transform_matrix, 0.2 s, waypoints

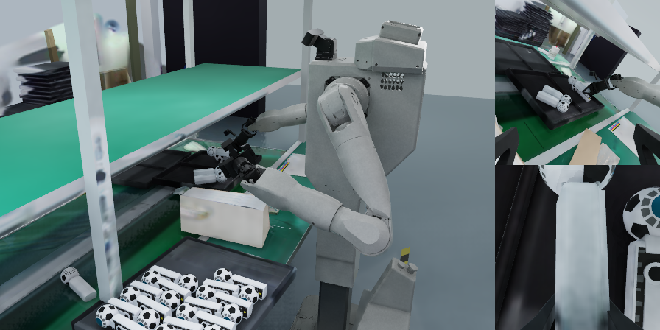R 714 -528 88, 56 11 -82, 20 -98 0, 29. L 387 192 346, 65 -76 4, -66 -55 51, 89. Camera -271 1679 903, 35 -87 -34, -93 -37 0
right matrix: 0.801 0.205 0.563 0.714 0.170 -0.979 0.114 -0.528 0.574 0.004 -0.819 0.088; gripper: 0.029
left matrix: 0.364 -0.664 0.653 0.387 0.356 -0.549 -0.757 0.192 0.861 0.508 0.036 0.346; gripper: 0.089

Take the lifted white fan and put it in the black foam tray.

right matrix: 0.806 0.201 0.557 0.712 0.167 -0.980 0.113 -0.524 0.569 0.002 -0.823 0.055; gripper: 0.000
left matrix: 0.365 -0.664 0.653 0.387 0.358 -0.547 -0.757 0.192 0.860 0.510 0.038 0.346; gripper: 0.090
